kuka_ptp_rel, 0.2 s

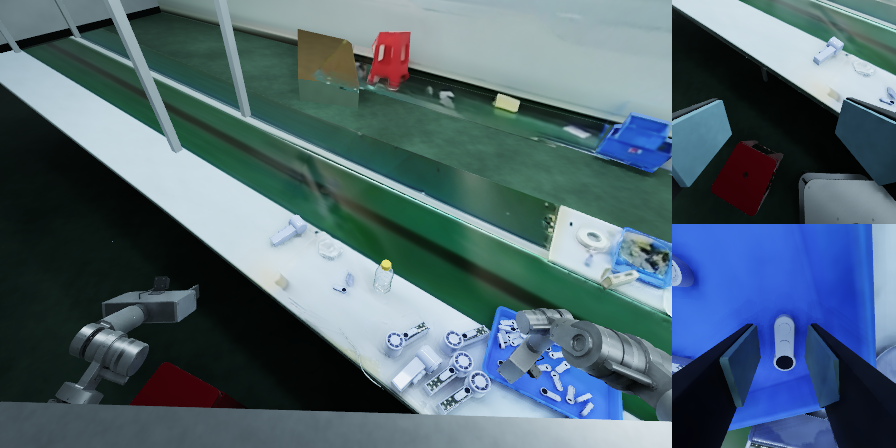R joints 144 -87 112 -12 -24 -43 -36, 390 -474 24, -1 0 -100, -63 78 1, 36. L joints -79 -90 108 -110 18 55 -24, 468 404 258, 72 1 -70, 4 -100 2, 82. Torso joints 246. Base. Camera 71 -1 954, 67 2 -74, 3 -100 0

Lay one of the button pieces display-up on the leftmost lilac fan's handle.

R: PTP_REL {A1 -0.06, A2 0.23, A3 1.67, A4 -0.19, A5 -1.92, A6 -0.03, A7 0.29}
R: GRIP(34.2)
L: PTP_REL {A1 -0.09, A2 0.07, A3 0.12, A4 -0.57, A5 -0.07, A6 0.66, A7 0.07}
SET_torso({t1 -3.3})
